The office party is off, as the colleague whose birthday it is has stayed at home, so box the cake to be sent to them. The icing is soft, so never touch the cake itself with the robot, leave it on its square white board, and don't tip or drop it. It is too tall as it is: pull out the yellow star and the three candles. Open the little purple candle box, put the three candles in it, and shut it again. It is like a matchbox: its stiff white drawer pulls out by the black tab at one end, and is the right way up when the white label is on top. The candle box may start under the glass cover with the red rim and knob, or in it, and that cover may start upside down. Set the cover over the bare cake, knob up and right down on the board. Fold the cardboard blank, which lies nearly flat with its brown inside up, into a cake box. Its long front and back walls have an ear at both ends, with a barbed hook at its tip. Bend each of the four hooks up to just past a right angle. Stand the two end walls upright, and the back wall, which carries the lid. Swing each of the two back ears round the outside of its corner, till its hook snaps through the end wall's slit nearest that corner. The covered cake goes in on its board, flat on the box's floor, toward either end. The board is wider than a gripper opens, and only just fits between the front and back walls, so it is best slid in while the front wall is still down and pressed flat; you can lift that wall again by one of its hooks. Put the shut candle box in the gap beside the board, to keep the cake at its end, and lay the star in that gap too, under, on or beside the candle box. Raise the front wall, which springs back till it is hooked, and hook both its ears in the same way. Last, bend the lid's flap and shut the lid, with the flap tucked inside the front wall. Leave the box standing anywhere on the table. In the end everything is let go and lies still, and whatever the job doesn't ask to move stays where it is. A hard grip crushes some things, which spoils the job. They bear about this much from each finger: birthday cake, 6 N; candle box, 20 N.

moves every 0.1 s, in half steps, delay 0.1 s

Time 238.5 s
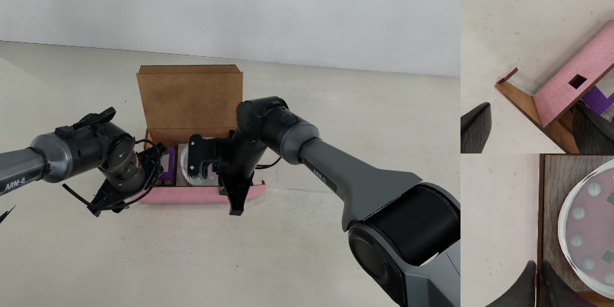C559 R495668329476597497498503600002 L455664327500599515570489571061

R502506500
R502508500 L501500506502516502489
R502508500 L501500512502530504489
R502506500 L502500516501542506486
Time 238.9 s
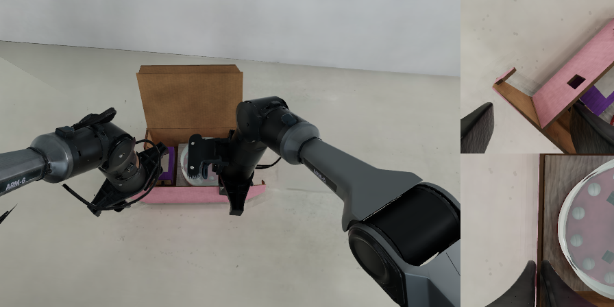C559 R495668329476597497498503600002 L455664327500599515572489569054

R502506500 L500500518501546508491
R504508500 L500496520501546506489
R504506500 L500496516501546506493
R502506500 L499496514501546508490
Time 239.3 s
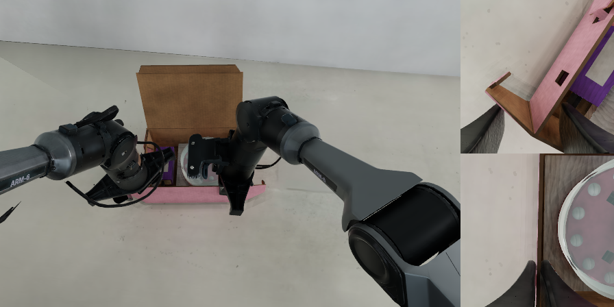C559 R495668329476597497498503600002 L456665329500599515587492548040

R502506500 L497498512501546508493
R502506500 L497498510499546508491
R502506500 L497500508499546508494
R502506500 L497500506499546508493
